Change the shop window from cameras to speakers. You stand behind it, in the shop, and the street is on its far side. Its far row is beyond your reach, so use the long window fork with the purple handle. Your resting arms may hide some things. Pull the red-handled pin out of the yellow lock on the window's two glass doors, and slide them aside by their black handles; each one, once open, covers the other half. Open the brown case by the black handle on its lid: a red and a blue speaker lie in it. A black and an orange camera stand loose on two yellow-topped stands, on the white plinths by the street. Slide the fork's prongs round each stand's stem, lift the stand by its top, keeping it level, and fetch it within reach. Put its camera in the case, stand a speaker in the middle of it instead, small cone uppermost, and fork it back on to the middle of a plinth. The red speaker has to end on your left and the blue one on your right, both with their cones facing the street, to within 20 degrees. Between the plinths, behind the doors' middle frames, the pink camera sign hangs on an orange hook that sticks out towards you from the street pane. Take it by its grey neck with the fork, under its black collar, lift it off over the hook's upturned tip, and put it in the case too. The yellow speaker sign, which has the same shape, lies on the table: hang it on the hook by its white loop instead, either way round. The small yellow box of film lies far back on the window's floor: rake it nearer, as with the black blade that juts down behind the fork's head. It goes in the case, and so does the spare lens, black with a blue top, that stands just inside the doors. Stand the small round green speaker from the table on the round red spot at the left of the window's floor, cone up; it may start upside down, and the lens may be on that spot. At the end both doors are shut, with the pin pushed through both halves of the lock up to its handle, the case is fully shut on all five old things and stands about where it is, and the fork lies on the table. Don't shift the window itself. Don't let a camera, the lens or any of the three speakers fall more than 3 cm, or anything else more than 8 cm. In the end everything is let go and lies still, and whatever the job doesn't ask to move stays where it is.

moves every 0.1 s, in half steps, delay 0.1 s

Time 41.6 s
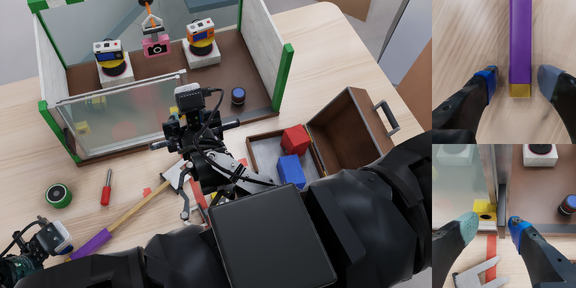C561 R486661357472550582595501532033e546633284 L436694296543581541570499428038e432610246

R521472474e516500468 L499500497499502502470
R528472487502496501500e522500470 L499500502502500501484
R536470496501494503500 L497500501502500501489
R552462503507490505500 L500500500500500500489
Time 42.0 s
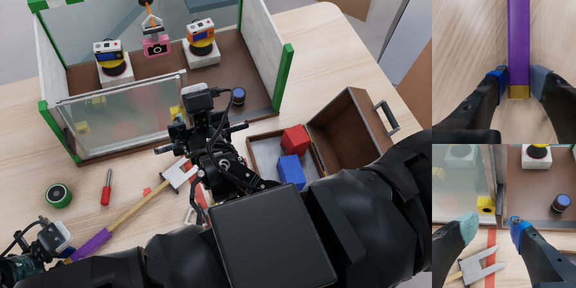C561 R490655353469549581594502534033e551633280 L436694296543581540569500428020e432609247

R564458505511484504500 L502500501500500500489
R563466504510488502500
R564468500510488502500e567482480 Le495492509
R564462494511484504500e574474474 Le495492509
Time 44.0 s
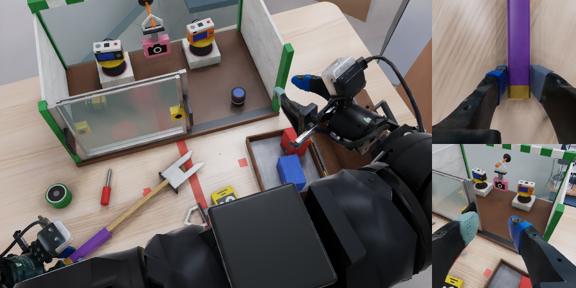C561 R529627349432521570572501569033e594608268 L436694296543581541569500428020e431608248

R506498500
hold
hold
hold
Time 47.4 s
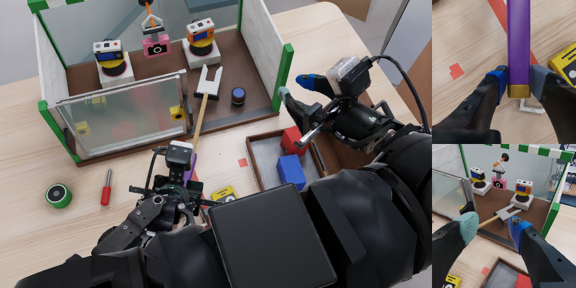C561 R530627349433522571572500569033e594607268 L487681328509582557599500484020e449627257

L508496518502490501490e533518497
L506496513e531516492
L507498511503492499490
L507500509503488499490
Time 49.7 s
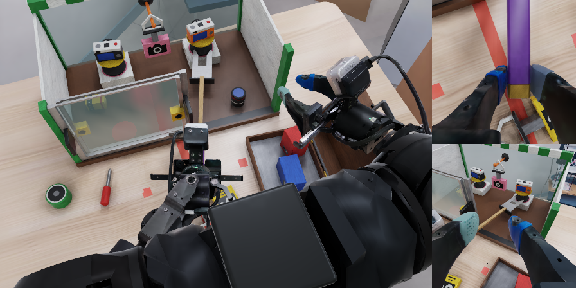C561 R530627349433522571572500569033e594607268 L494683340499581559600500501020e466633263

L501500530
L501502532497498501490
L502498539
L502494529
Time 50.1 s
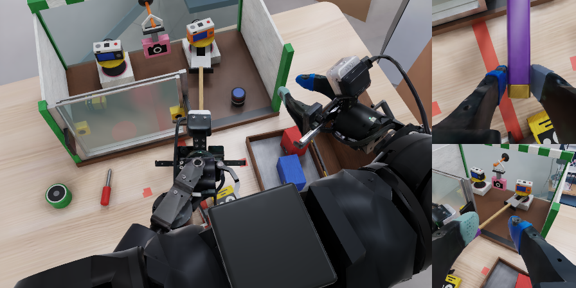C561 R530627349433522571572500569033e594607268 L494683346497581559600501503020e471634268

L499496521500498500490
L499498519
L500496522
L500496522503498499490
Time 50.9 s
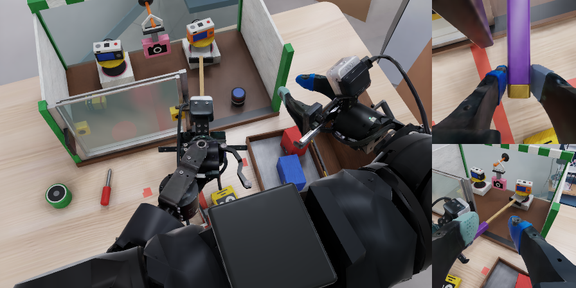C561 R530627349433522571572500569033e594607268 L495683353496581559600501505020e474632274

L498496506
L498496506
L500496504
L500496504
L499496504
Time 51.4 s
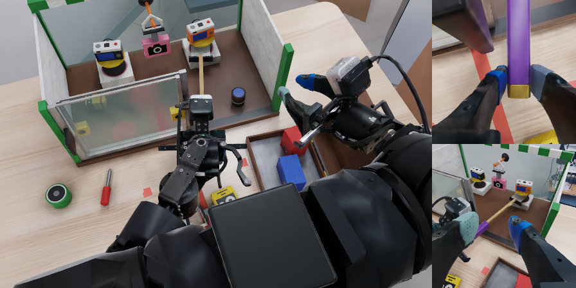C561 R530627349433522571572500569033e594607268 L495683354496581559600501505020e474632275

hold
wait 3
L500488500
L500476500
L502464501
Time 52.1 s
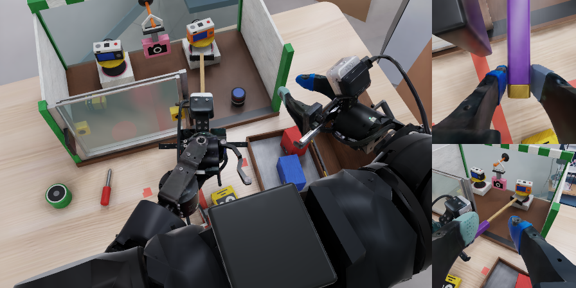C561 R530627349433522571572500569033e594607268 L496681354498581559600500504020e473632275

L500460500
L501466496501502503490
L507470494503506503490
L512476479504512501490
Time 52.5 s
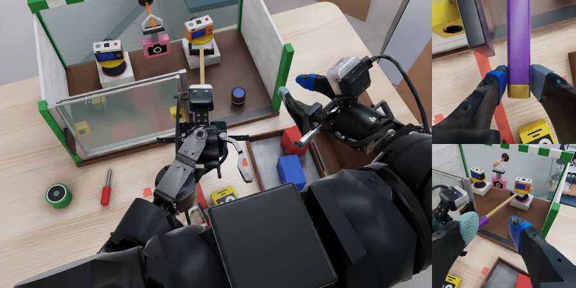C561 R530627349433522571572500569033e594607268 L496675353498581558600499504020e471632274

L514476469504516501490
L507482447502524501490
L505486429500532500490
L501490445500522500490
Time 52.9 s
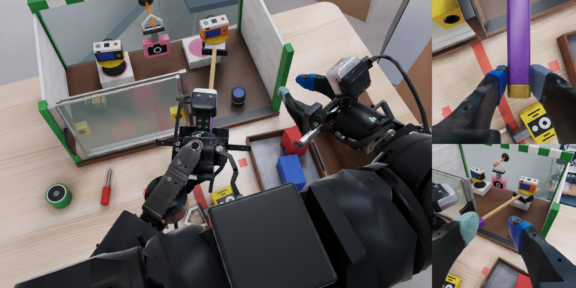C561 R530627349433522571572500569033e594607268 L497670346505580559600500491020e466632269

L488492451500522500490
L473492445501526498490
L465492444502526501490
L461494445502520501490
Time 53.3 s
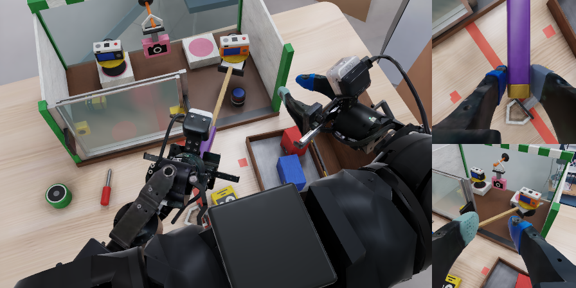C561 R530627349433522571572500569033e594607268 L493669334516581556596500473020e456630260

L461492445503520499490
L463492445501520498490
L462496443500518500490
L460498440500516500490e462456441
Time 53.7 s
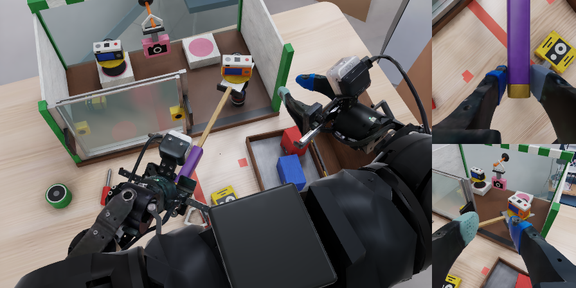C561 R530627349433522571572500569033e594607268 L485668323524581554591500459020e445624249

L464498442500516500490e467452445
L462504441500516500490
L460508442501516498490
L460512442498516499490
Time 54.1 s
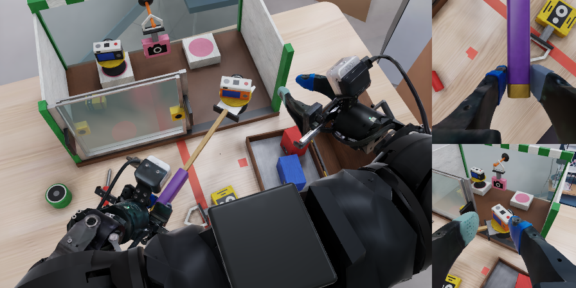C561 R530627349433522571572500569033e594607268 L477668312530581551586501448020e437613239

L456520447498514499490
L451526449498512499490
L449528449497510501490
L447528453499508502490
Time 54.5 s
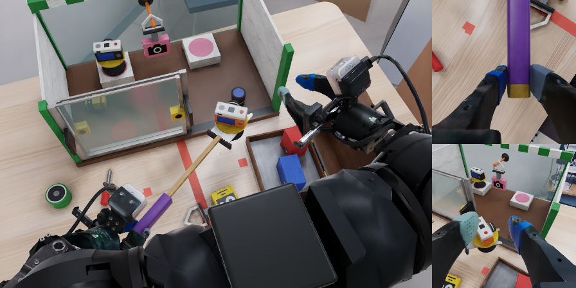C561 R530627349433522571572500569033e594607268 L469672302536580548580500440020e432602235

L444530456497508501490
L443530459497508501490
L441534463
L442538466498502499490
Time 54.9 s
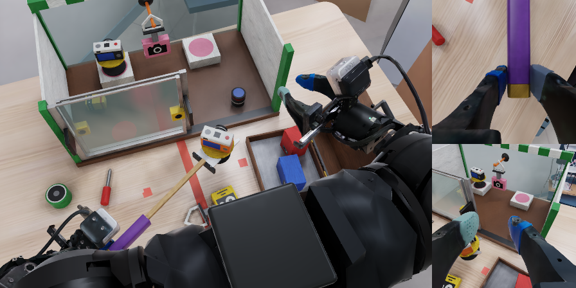C561 R530627349433522571572500569033e594607268 L458677295538580546575502434020e430597234

L447536470
L461536479
L478534490501500498490
L489524496
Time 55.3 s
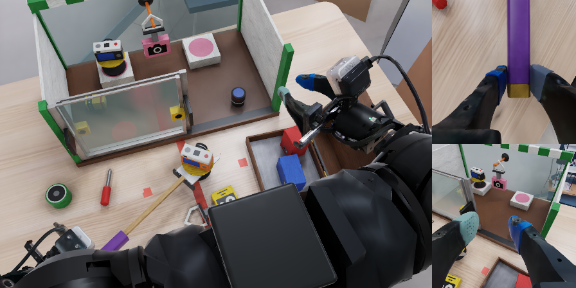C561 R530627349433522571572500569033e594607268 L448684290538581545574502433020e431598234

L493522497
L500520500
L503520499
L503514499
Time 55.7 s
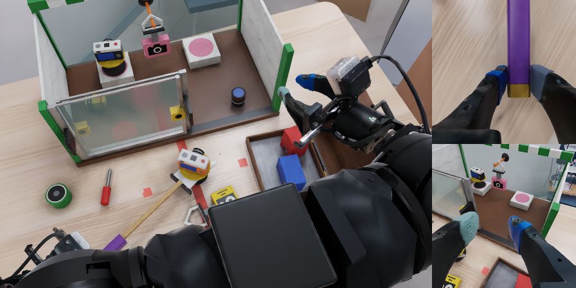C561 R530627349433522571572500569033e594607268 L446688290538581545574502433020e432602234

L501512498
L501516498
L501518496
L501516496
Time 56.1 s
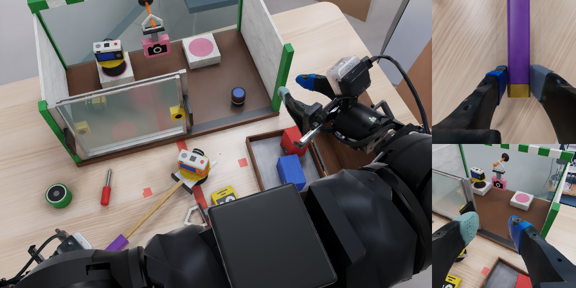C561 R530627349433522571572500569033e594607268 L447690290538580546575502434020e433605235

L500510494
L501506496
L500504496
L501504496
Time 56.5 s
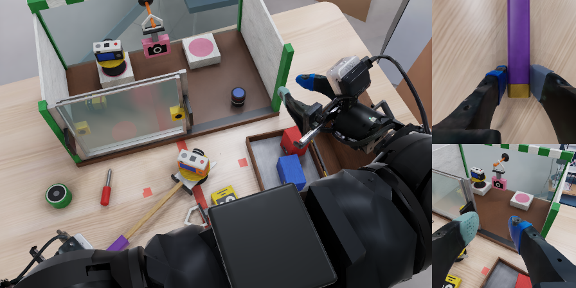C561 R530627349433522571572500569033e594607268 L447692290538580546575502434020e434606235

L502502494
L502502494
L500504494
L500502496
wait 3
R482518496494494493513
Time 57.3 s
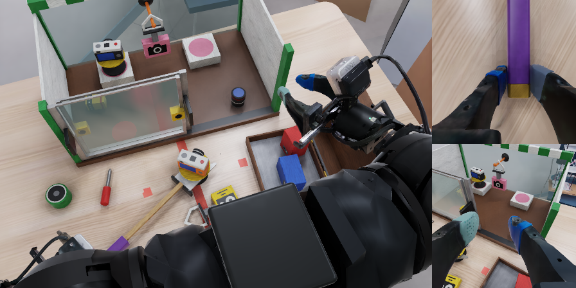C561 R530627349433522571572500569033e594607268 L447692290538580546575502434020e434606235

R466536494490488486513
R452544493489484479507
R448546496488484476500
R458528497491488484500
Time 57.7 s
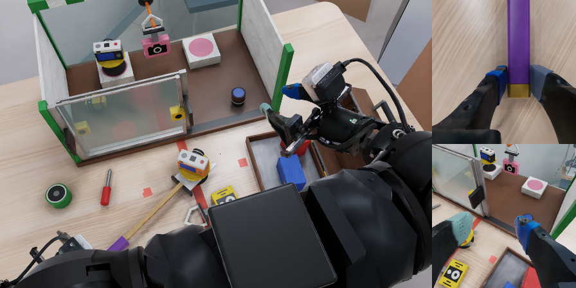C561 R523635346430536562566499575045e594609273 L447692290538580546575502434020e434606235

R458526499494488483500
R452540497489486479500
R460528500493490485500
R457524505495490485500
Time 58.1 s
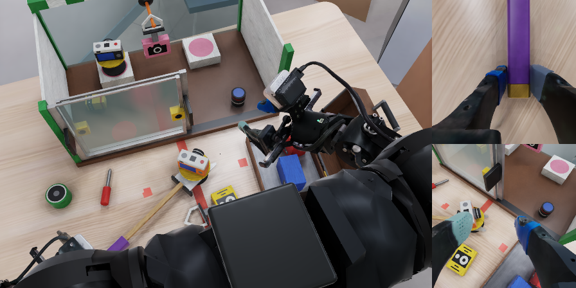C561 R515643344431551551558497581045e591614282 L447692290538580546575502434020e434606235

R449540498488486481500
R455526500492490486500
R452522501494490487500
R446538495488486481500
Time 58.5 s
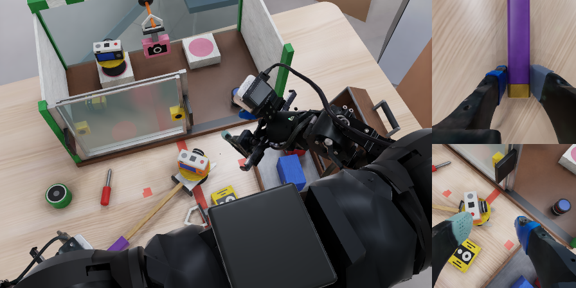C561 R508651343435563542552496586045e585620290 L447692290538580546575502434020e434606235

R454528498490488486500
R450522503492488488500
R446538497488486481500
R452528497492488486500
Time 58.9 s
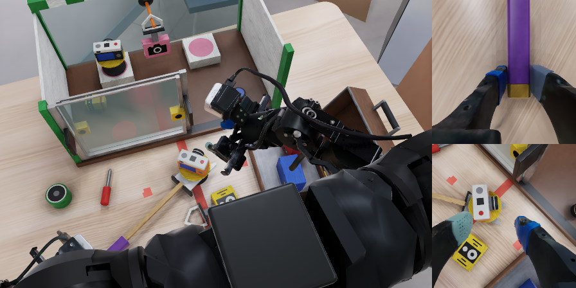C561 R500659342442576530544498590045e576625296 L447692290538580546575502434020e434606235

R453520500495490492500
R462528499492492486500
R463526495492490488500
R467518498495492492500
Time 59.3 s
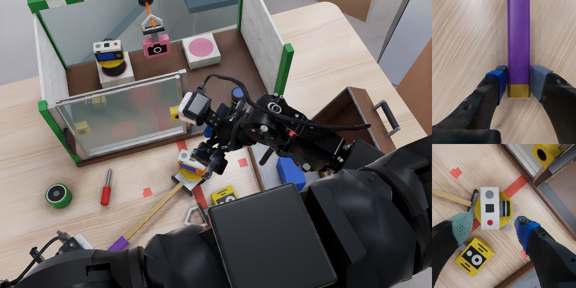C561 R493666341448583521537500593045e566627301 L447692290538580546575502434020e434606235

R478510500498496495500
R481510499499496497500
R485512499
R485514499499496497500
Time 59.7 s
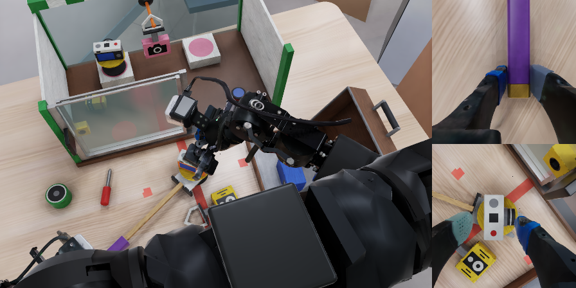C561 R489669341451585518535500594045e561628304 L447692290538580546575502434020e434606235

R487512500497496497500
R487510500
R487510500499498497500
R488510498
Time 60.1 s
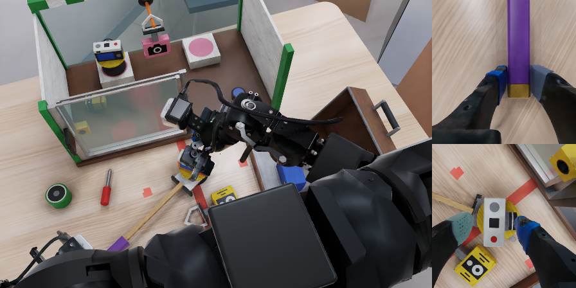C561 R488672341453586516534501594045e559628304 L447692290538580546575502434020e434606235

R490504498
R493500497
R494498498
R496500499
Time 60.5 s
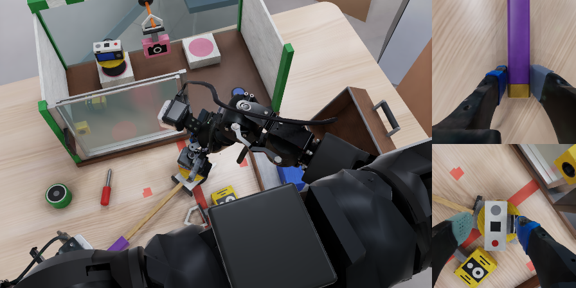C561 R487673341453587516534501594045e558628305 L447692290538580546575502434020e434606235

R496500499
R496500499
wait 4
R495510502
R493520506500502500500
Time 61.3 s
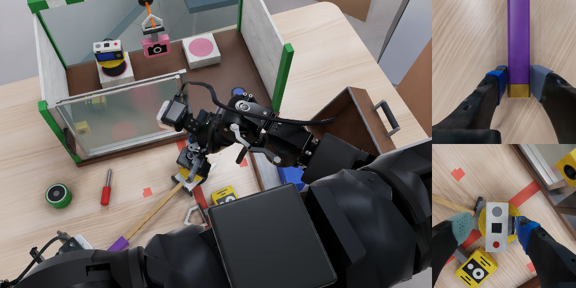C561 R486673341453587516533501594045e557628305 L447692290538580546575502434020e434606235

R493522506500504500500
R494516504
R495512502
R495512502
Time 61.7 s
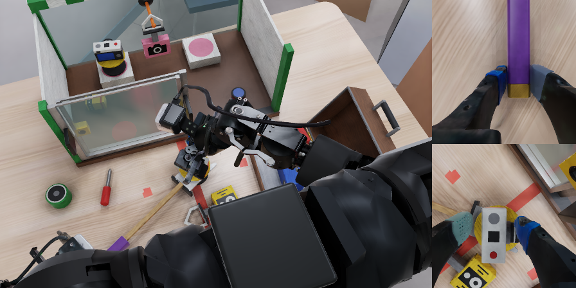C561 R485676342453587517534501594045e556628305 L447692290538580546575502434020e434606235

R495514502
R496514500
R497512501
R498506499
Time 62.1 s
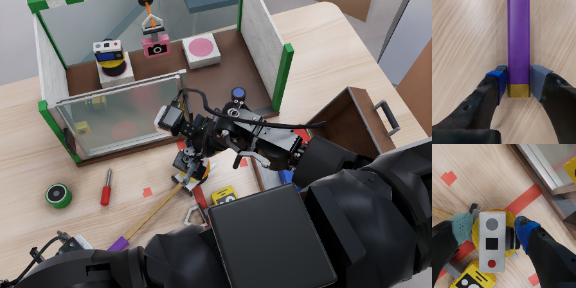C561 R484679342453587517535500594045e555628305 L447692290538580546575502434020e434606235

hold
R500500500500502500469
R500500500500502500469
R500500500500500500482
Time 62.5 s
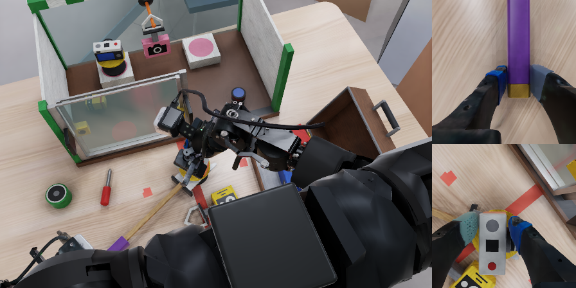C561 R484680342453587517535500594029e554628305 L447692290538580546575502434020e434606235

R500500500500500500490
R502500501500502500490
R500500500500500500490
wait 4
R502480501
R502460501
R509458505501508503490
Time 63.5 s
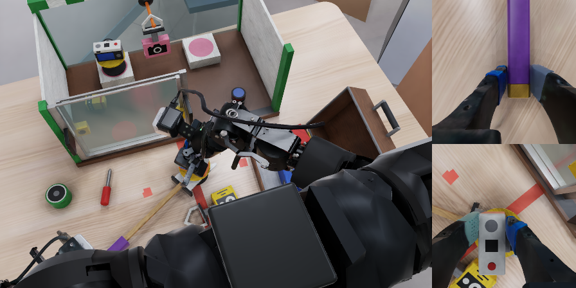C561 R484678341454587516533500594025e555628305 L447692290538580546575502434020e434606235

R522468510501516503490
R540482513502526501490
R553496513500532500490
R559504518498536499490
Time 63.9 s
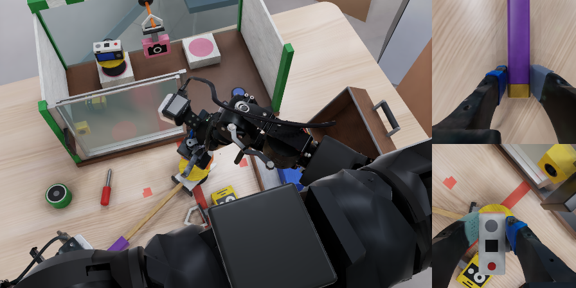C561 R488671343454586523546500589025e558629303 L447692290538580546575502434020e434606235

R561508521498538499490
R559508520498538499490
R559508520499538497490
R557506519501538498490
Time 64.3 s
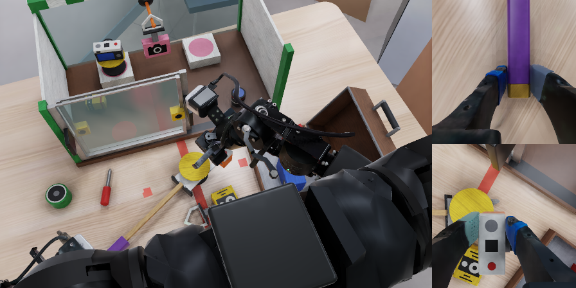C561 R499672348462586534568501574025e562629299 L447692290538580546575502434020e434606235

R555506518500538500490
R553508518498536499490
R552508520500536500490
R551506519500538500490
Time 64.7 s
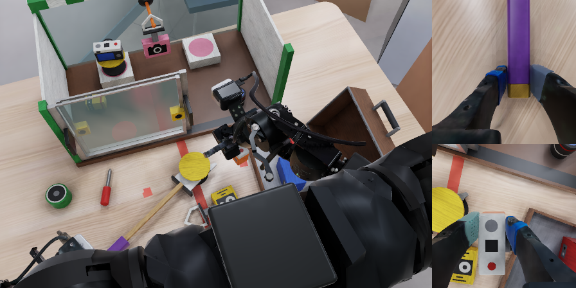C561 R509674351473587542585501553025e564630295 L447692290538580546575502434020e434606235

R551506517500538500490
R546508515500534500490
R540508513499532502490
R535512509499528502490e479510475
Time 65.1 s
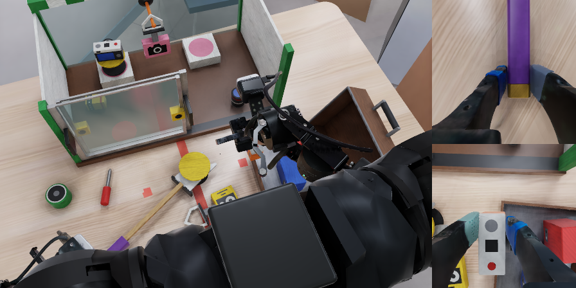C561 R519675355484587547595501530025e565630292 L447692290538580546575502434020e434606235

R534516506498526499490e476510474
R524524498497520501490
R518522498499514502490
R518520498498512499490
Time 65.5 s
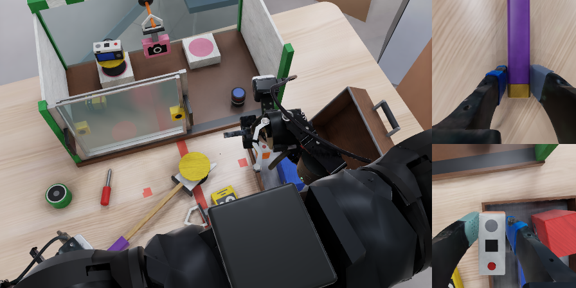C561 R524677357492586550599501516025e561632288 L447692290538580546575502434020e434606235

R511512498498506499490e484504486
R506510500499504502490e482504485
R505514498
R505518498500504500490
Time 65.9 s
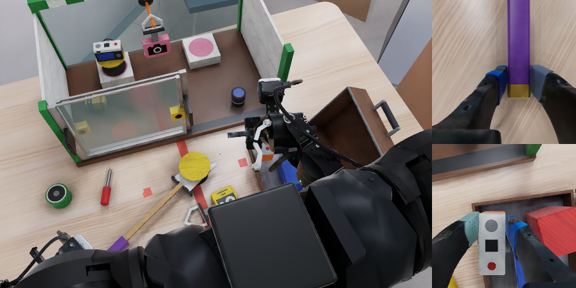C561 R527680357494586550599501510025e559632286 L447692290538580546575502434020e434606235

R507518498
R505516498497504501490
R507508498
hold
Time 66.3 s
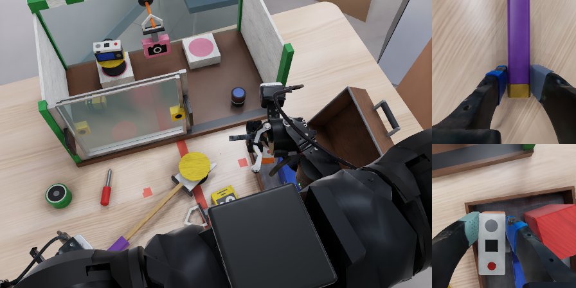C561 R528683357496587550600500509025e559633285 L447692290538580546575502434020e434606235

hold
hold
R501508498506502502490
R501514498510502502490
R501518492506502500490
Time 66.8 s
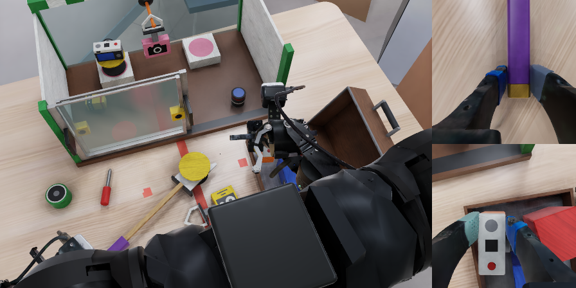C561 R528683358495585553600501508025e559633285 L447692290538580546575502434020e434606235

R501518492
R500518496
R501518498
R500514500
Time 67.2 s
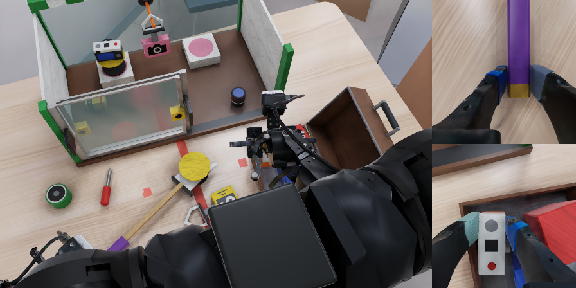C561 R528686357496584555600500507025e558633283 L447692290538580546575502434020e434606235

R499506502
hold
R498504499
R499504497
R499504497
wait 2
R498502499500500500514
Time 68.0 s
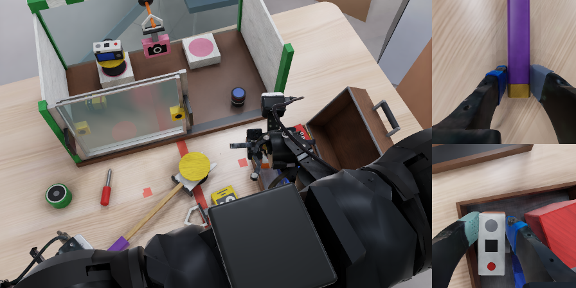C561 R528688357496584555600500507025e557633283 L447692290538580546575502434020e434606235

R500500500500500500513
R500498500502500501508
hold
hold
